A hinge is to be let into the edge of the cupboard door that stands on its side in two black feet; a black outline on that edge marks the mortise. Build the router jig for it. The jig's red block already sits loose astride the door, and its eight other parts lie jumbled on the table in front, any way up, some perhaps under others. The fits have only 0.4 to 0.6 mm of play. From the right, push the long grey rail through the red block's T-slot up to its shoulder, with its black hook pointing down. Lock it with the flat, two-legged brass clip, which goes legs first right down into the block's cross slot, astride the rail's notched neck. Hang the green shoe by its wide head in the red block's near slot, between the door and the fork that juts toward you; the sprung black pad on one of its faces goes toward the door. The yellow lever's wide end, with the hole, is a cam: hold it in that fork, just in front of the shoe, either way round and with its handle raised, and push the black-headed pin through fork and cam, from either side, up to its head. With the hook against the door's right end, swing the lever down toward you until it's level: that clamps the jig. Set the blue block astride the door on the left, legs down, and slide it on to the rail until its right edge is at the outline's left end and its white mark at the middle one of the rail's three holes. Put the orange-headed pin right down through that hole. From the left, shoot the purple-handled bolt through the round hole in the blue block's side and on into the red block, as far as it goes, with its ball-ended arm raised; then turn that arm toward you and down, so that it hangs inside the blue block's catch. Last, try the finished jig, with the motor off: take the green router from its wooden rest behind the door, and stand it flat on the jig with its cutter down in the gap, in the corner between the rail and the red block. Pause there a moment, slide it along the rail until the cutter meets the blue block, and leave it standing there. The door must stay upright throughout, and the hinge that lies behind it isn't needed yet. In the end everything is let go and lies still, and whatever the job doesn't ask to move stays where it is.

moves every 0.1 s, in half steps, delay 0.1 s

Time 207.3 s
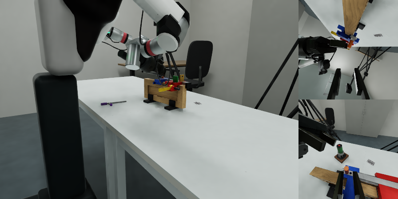C514 R515540547556530577580505440021e522488450 L512529565533556424570540559027e433475593

R516476403478504517510 L431538479528544484500
R529478396475502522510 L429540478528546484500
R541478392475502522505e548436405 L428540480530544485500
R541478392475502522500e537428403 L428540480530544485500
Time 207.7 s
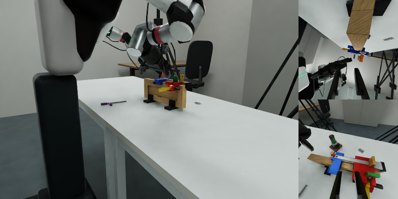C514 R521536525551552569578505438030e531477435 L497537561516569429590519538027e430474594

R539486388474504524500 L428540480528544484500
R542488387473504521500 L428540480528544484500
R545490390474502520500 L427540482530544485500
R544492391476502521500 L427540482530546485500e466496506
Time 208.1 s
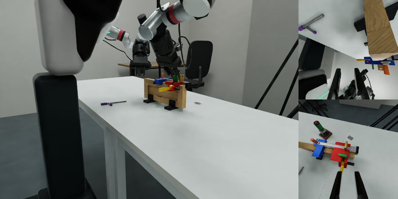C514 R528535501541573555576506435030e536459417 L482545557504582443600501509027e424471597

R545496390473504521500e485410424 L426540479528546484500e466498503
R544500389473504521500e476420434 L429538478528544484500
R545508390472506523500 L428538480528544484500
R545512390468506525500 L428538480528544484500
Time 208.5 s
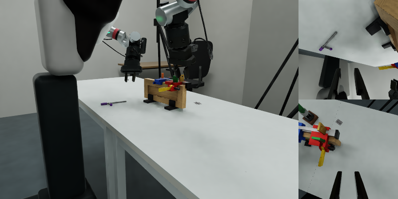C514 R537536478528588538574505433030e534443404 L468554553499593462596491475027e418469598

R542518399467506527500 L426540479530544485500
R539524407466508529500 L427538477528546484500
R529526429468506525500 L427538477528546484500
R521524450473504521500 L427538477527544486500
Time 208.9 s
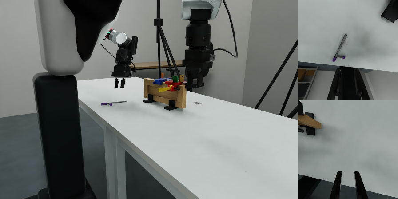C514 R544540458510599513571502430030e533438403 L454562550502599485581489443027e414470597

R508516475485502514500 L428536476527544486500e467536480
R504510489493502508500 L429536474527544486500e463544473
R499504497 L437532474521538489500
L446526477517530491500
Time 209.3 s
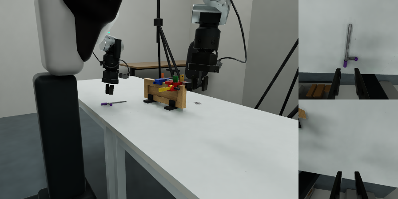C514 R546543454503600506570502429030e535441406 L441570546511599502559495419027e408476594

L466516487510518495500
L478508489505510499500
L492504498
L495502497
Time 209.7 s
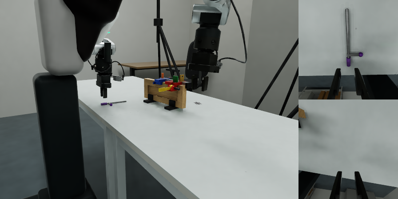C514 R545543454503600506570502429030e535441406 L436572544514599507551499414027e406479592

hold
hold
L500508500
L500514500
L500532500
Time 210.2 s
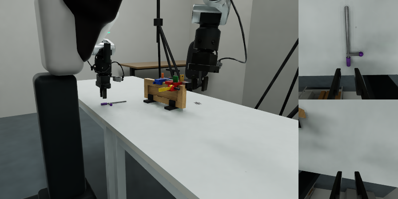C514 R545543454503600506570502429030e535441406 L436573544514599507551499414027e406480591

L499546502497500501500
L499542502
L499532502
L499518497
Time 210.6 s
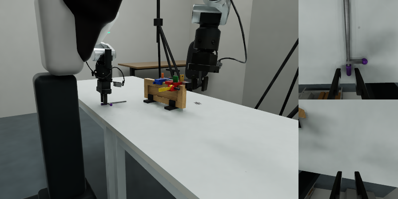C514 R545543454503600506570502429030e535441406 L436581545514599506551498414027e406482589

L498508499
hold
hold
L500502500500500500480
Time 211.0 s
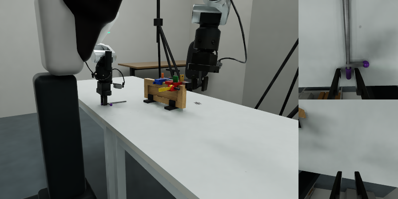C514 R545543454503600506570502429030e535441406 L436582545514599506551498414027e406483589

L500502500500500500480
L500500500500500500490
L500500500500500500494
L500500500500500500494
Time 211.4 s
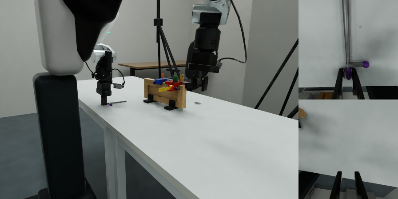C514 R545543454503600506570502429030e535441406 L436582545514599506551498414013e406483589

L500500500500500500494
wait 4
L500498500
L500494500
L502480497
L507468497
L528464484501504498490
L547464472501506498490
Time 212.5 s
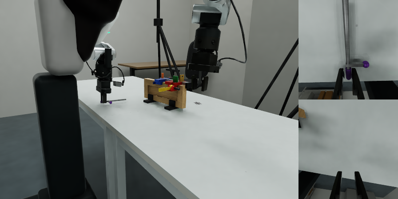C514 R545543454503600506570502429030e535441406 L437577543513599507550499413013e409484588

L576478447498508499490
L595490435498510499490
L606498428499512497490e579562438
L604500427501512498490e578556428
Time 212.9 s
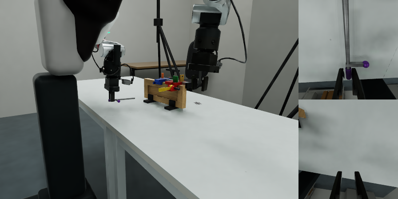C514 R545543454503600506570502429030e535441406 L454575531514599505543499410013e421492581

L588508434498508499490
L580514445498508499490
L550524467
L530528481
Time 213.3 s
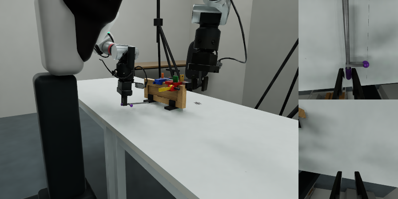C514 R545543454503600506570502429030e535441406 L469578520514599504538498408013e433499570

L510526495
L504518498
L502510501
L500504500
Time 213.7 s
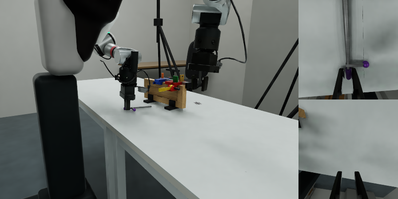C514 R545543454503600506570502429030e535441406 L470582519514599504538498408013e435500567

hold
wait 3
L502500501500500500515
L502500501500500500515
L500500500500500500511
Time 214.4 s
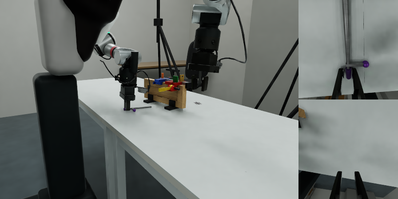C514 R545543454503600506570502429030e535441406 L470582519514599504538498408026e435500567

hold
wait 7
R493500503 L500496500
R487500506 L500494500
R461500519501504498500 L501476503
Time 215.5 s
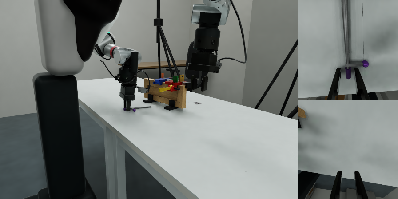C514 R544543455503600506570502429030e535441407 L470582519514599504538498407027e435499568

R437502527499508497500 L500458507
R410502544501506498491 L507438520496494495500
R397502555501508498491 L510424534491488495500
R391502565501508498495 L517418557488480493500
